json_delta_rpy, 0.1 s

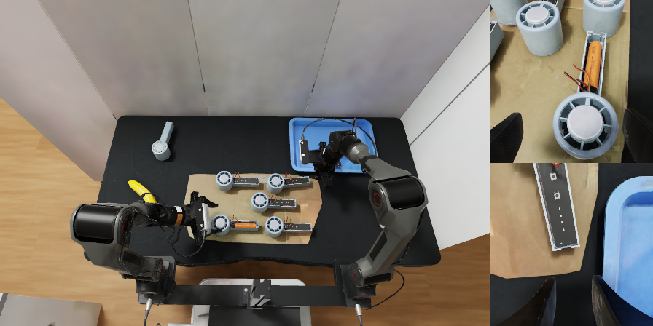R 337 -218 78, 0 9 -100, 100 0 0, 25. L 169 129 84, 16 -75 -64, -98 -18 -3, 78. Camera -110 30 1013, 46 1 -89, 2 -100 0

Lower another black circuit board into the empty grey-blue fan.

{"right": {"position": {"x": 7.0, "y": -10.5, "z": -2.4}, "rotation": {"roll": -0.6, "pitch": 0.0, "yaw": 0.1}, "grip": 0.24}, "left": {"position": {"x": -0.4, "y": -0.1, "z": -0.1}, "rotation": {"roll": -0.2, "pitch": 0.1, "yaw": -0.2}, "grip": 0.77}}
